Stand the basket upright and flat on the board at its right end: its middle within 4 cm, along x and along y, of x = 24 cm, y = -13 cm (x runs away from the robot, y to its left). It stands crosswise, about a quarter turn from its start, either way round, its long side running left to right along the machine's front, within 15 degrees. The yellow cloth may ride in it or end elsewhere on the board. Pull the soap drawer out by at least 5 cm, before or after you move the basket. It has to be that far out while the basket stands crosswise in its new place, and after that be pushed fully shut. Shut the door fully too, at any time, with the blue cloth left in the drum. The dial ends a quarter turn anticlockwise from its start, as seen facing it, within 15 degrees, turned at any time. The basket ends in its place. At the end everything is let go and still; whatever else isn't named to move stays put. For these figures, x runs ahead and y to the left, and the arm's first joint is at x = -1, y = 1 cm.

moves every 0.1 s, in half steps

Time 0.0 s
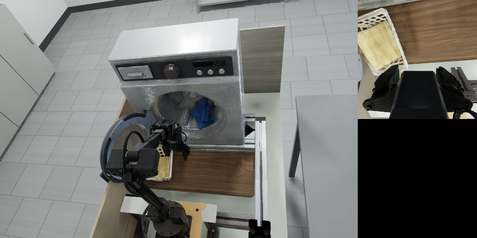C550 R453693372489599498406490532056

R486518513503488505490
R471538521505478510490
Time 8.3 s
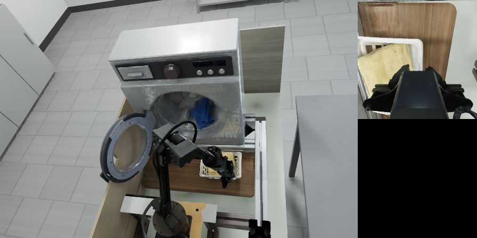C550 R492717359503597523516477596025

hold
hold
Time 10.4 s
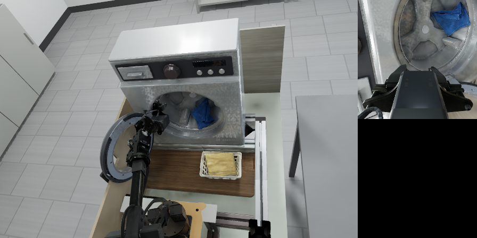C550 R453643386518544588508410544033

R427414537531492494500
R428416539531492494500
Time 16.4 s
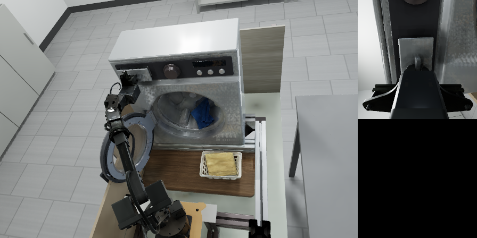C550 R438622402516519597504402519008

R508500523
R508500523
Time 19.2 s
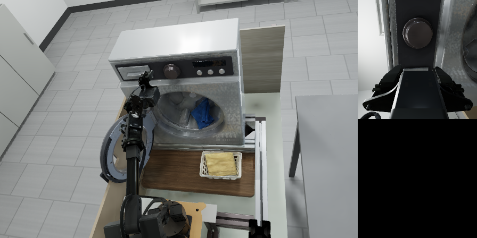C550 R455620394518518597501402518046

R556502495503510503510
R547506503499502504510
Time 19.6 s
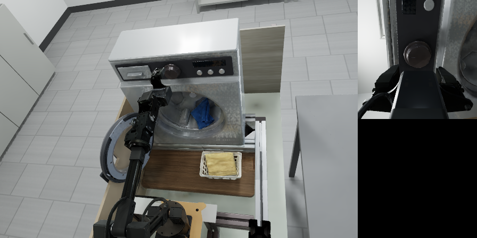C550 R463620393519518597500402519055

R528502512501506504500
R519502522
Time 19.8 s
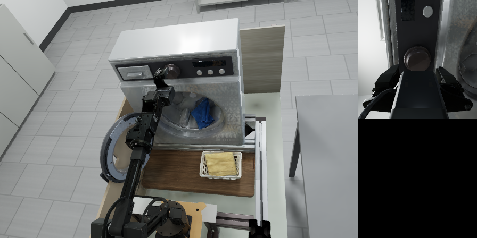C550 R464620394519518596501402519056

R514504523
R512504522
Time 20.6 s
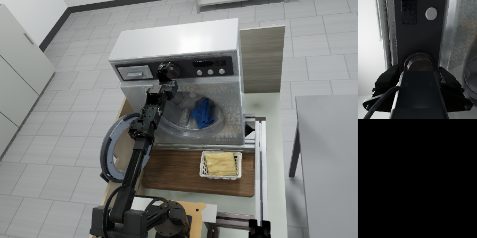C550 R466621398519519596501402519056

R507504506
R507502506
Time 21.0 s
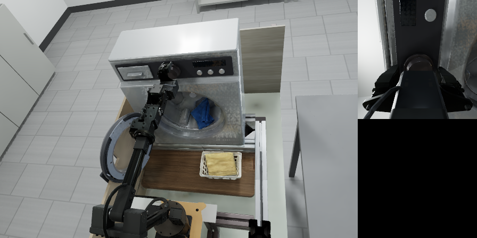C550 R467621399520519596502402519056

hold
hold
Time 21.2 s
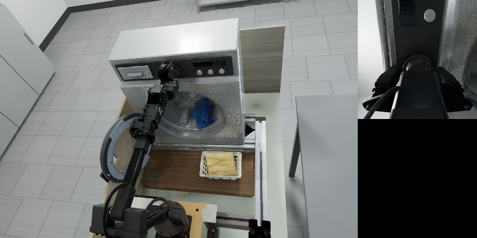C550 R467621399520519596502402519056

hold
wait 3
R500500500500500500475
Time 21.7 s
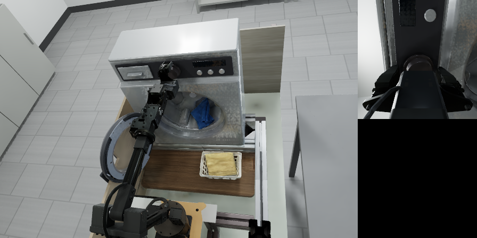C550 R467621399520519596502402519051

R500500500500500500475
R500500500500500500485
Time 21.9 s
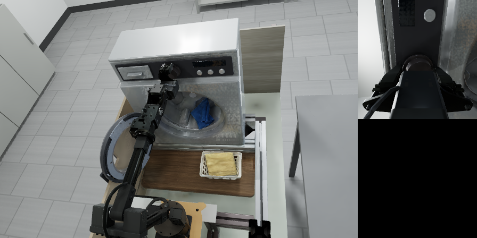C550 R467621399520519596502402519047

R500498500502500501485
R500498500500500500485
R500500500490492455490
R500500500482482413490
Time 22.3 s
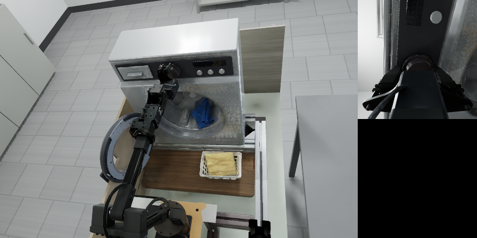C550 R467621399520519596480405523047

R500500500479480400490
R502500501480482405490
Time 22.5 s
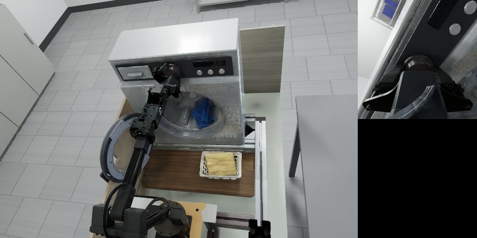C550 R466621399520519596445421526046

R502500501479482402490
R502500501479482402490
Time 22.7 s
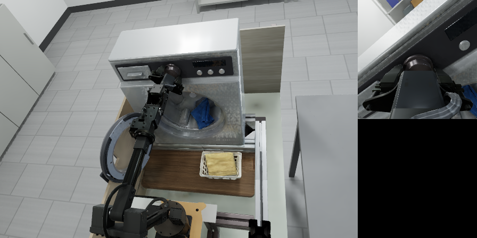C550 R466621399520519596419448527045

R502498501479482400490
R502498501477482400490
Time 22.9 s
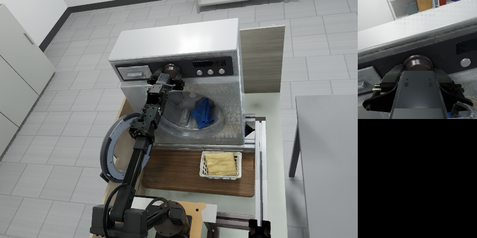C550 R466621399520519596404483523044

R502500501487490444514
R502500501498498487513
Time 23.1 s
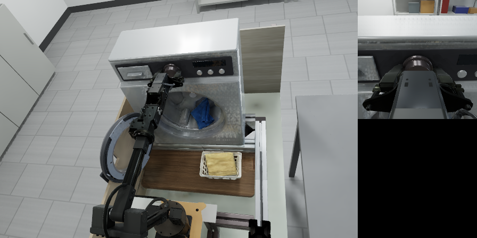C550 R467621399520518596402500521050

R504502501499500498510
hold
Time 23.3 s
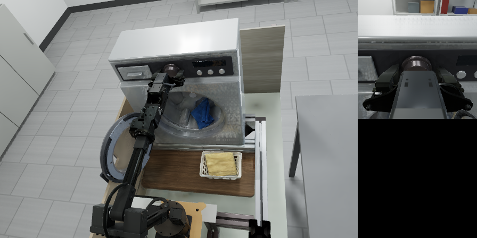C550 R467621399520518596402501521055

hold
hold
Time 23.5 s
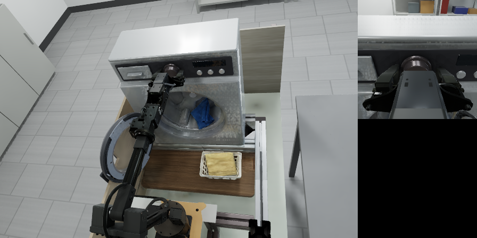C550 R467621399520518596402501521056

hold
R495502476
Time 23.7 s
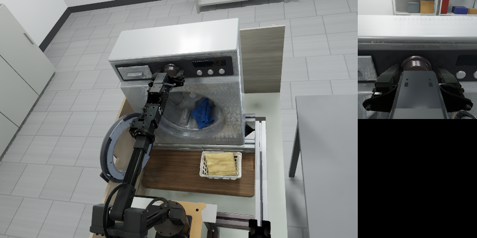C550 R467621399520518596402501521056

R487502452
R464506452491500502491
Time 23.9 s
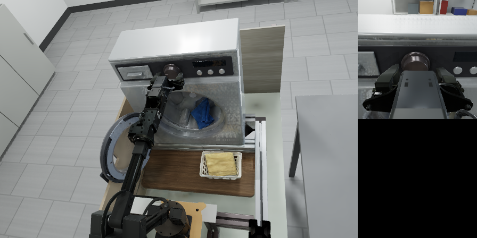C550 R467621395523519595403502523054

R440514462481500501491
R423516471477496500494
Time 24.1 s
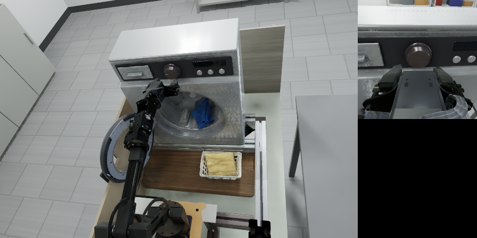C550 R462623391526527593403503526047

R414518475477492500488
R413516477477492500489
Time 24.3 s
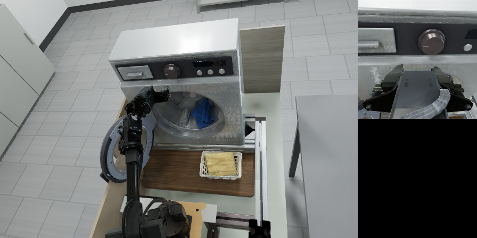C550 R455626388526536589404506526040

R412514474477490501494
R438506484487490502500
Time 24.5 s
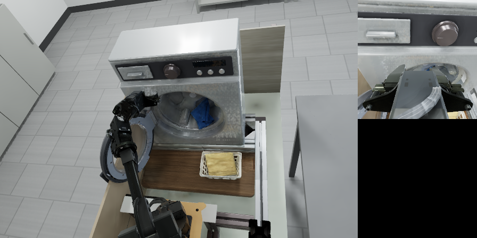C550 R448627386524542588403507523037

R442508485487492500489
R438518478479500500489
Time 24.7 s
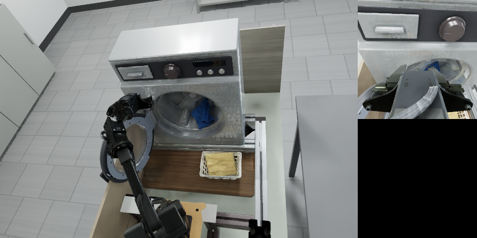C550 R445628384525547585403507525029

R419520476475496501494
R440512484485492500500
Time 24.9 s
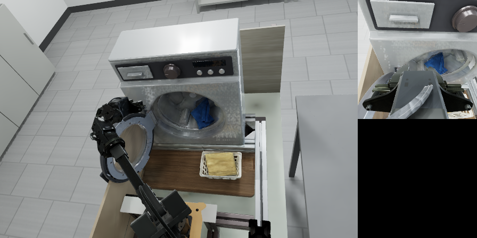C550 R438630382524553581403509523026

R442512485485492500490
R438516478479500500490
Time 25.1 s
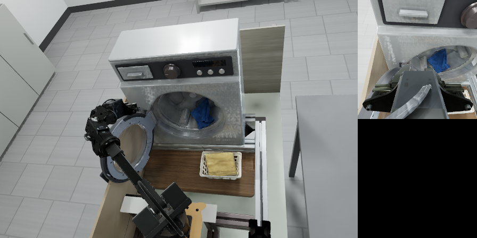C550 R434630381525557578403511523020

R422520475475498499494
R445514482484494499500
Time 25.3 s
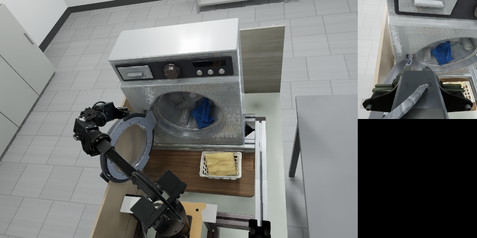C550 R427632379525563574403513522017

R447516482484494499491
R438520478477500501492
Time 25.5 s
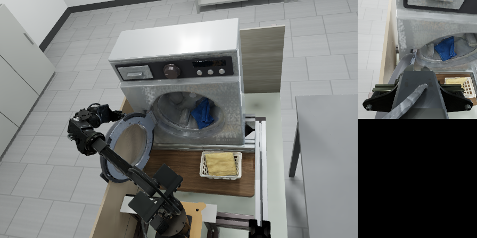C550 R423633378524568570403513521009

R424522476475498501500
R449516483486498498500
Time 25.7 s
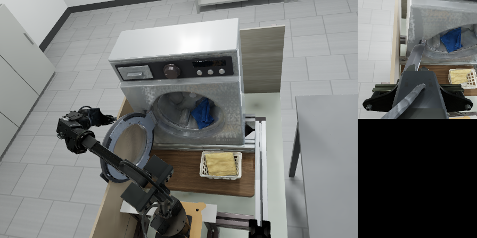C550 R416635376524573564403514520007

R454522499484498499493
R445530511473500500493
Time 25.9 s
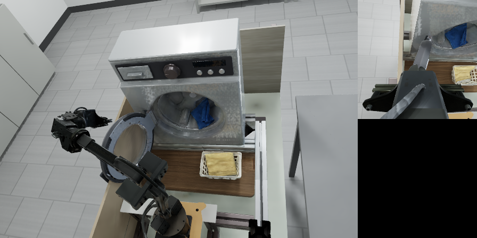C550 R411637376522577560403514519000

R447532516473500498500
R470550510487500496500
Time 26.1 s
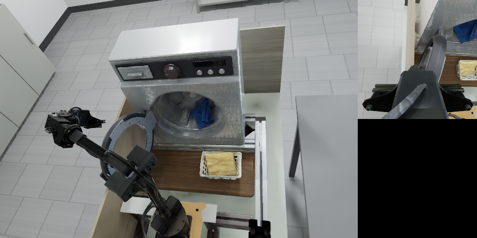C550 R406641377522581554403516516000

R493568502495502496500
R501548498
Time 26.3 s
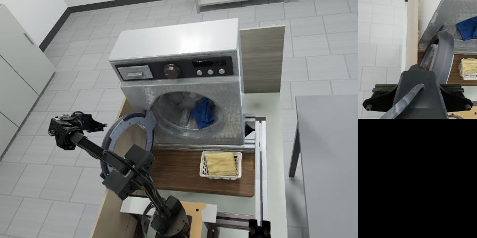C550 R405646377523582553403517516000

R520524487
R538512478
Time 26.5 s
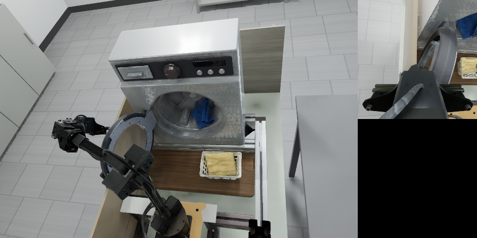C550 R406649376524582552403519516000

R554506464
R563496456
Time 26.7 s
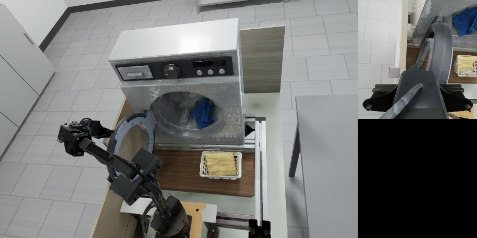C550 R412650373524582552403519515000

R544496471
R546498478
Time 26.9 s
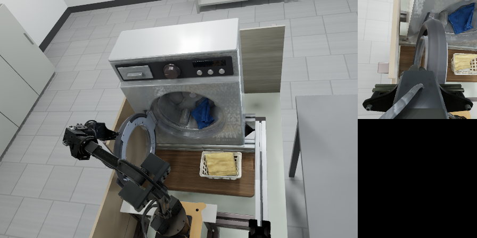C550 R416649370524582552403518516000

R561500476
R570498475
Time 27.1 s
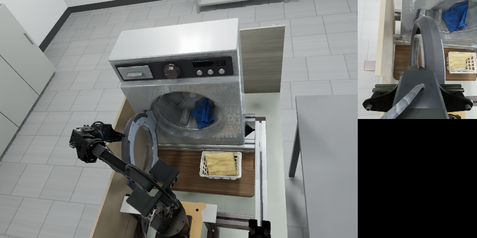C550 R422649368525582552403519517000

R572498482
R576500489
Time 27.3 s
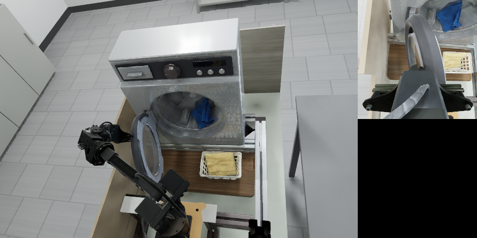C550 R429649367524582552403519515000

R575498493
R577498502
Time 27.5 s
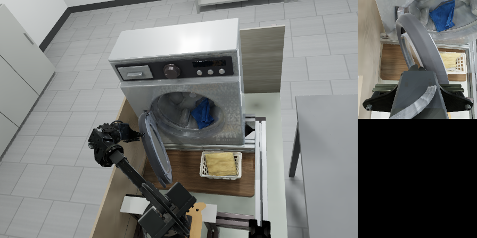C550 R435649367524582552403519515000

R578500510
R576500512499508502500
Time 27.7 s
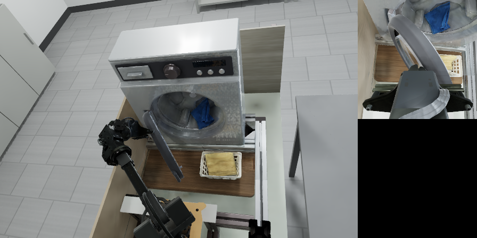C550 R442649368523582552403519514000

R576502518500508500500
R576502526502508501500
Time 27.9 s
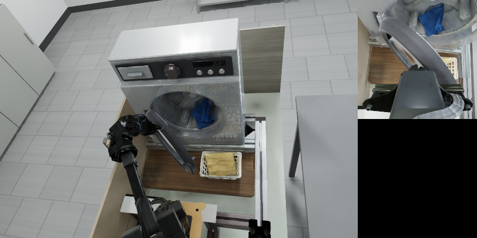C550 R449649371523582552403519513000

R573502528500510500500
R569502535498510499500
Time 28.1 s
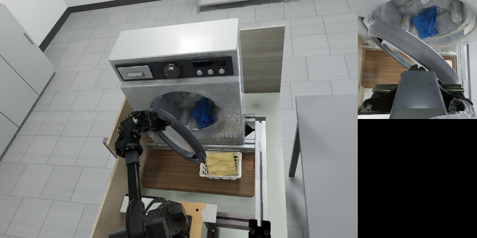C550 R455649373524582552403519514000

R564502546498508501500
R559502548500506500500
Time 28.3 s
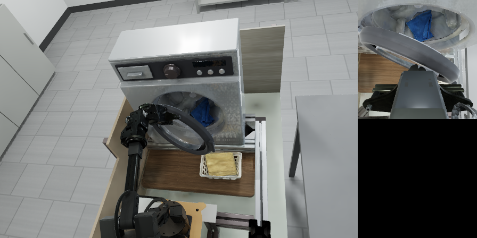C550 R461649378524582551403519515000

R547502545500506500500
R532502539
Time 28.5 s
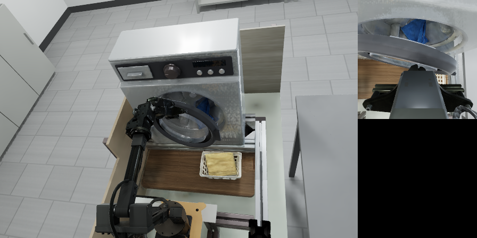C550 R465649383525583551403519516000

R521502533
R517500528
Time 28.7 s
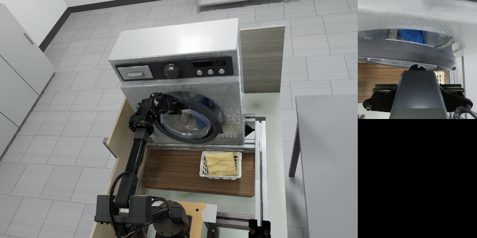C550 R467649386525583550403519517000

R512500522
R511500518
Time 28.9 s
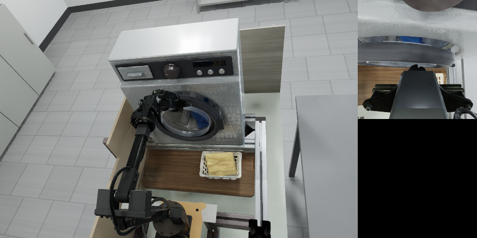C550 R468649388525583550403519517000

R508502515
R506502514
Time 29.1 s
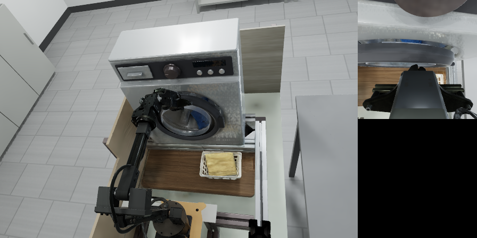C550 R468649388525583550403519517000

R505498512
R505500512
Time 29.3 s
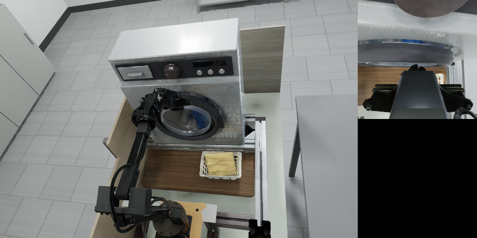C550 R468649388524583550403519517000

R503500505
R502498499
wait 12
R496468465502500499540
